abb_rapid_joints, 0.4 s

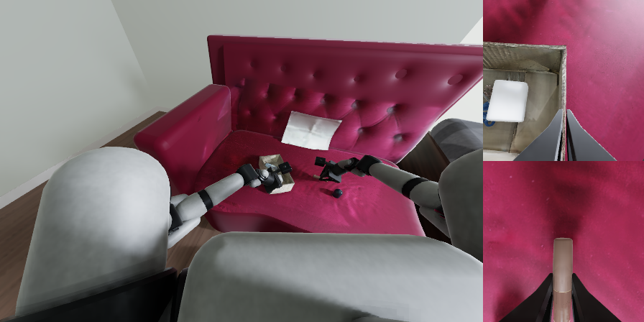R joints -24 51 -31 -74 -2 10 -53, 533 -356 34, 23 29 -93, 91 -41 10, 16. L joints -15 22 -50 -104 0 39 -32, 455 -113 76, 17 -69 -71, -97 -23 0, 3. Torso joints 369. Base. Camera 65 62 643, 69 1 -72, 2 -100 0
T_ROB_R: MoveAbsJ [-23.9,51.3,-30.9,-73.5,-2.3,9.9,-52.9], vmax, fine, tool0;
T_ROB_R: g_MoveTo 15.7;
T_ROB_L: MoveAbsJ [-15.0,22.0,-50.0,-104.1,-0.1,39.2,-32.5], vmax, fine, tool0;
T_ROB_L: g_MoveTo 3.4;
Set_torso [369.4];
Set_base [0.0,0.0,0.0];

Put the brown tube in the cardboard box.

T_ROB_R: MoveAbsJ [-26.5,56.5,-32.2,-79.7,1.3,13.0,-53.4], vmax, fine, tool0;
T_ROB_R: g_MoveTo 0.0;
T_ROB_L: MoveAbsJ [-15.0,22.3,-50.1,-104.2,0.0,39.6,-32.4], vmax, fine, tool0;
T_ROB_L: g_MoveTo 0.0;
